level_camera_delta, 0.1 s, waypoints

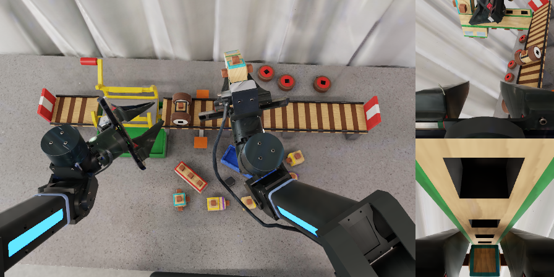R 51 528 321, -16 -8 98, -98 10 -15, 31. L -115 580 255, 72 19 67, 32 77 -56, 46. Camera 845, -1 94 33, 100 1 0

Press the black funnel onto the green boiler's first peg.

R487521516483505516469 L501503495494489493501
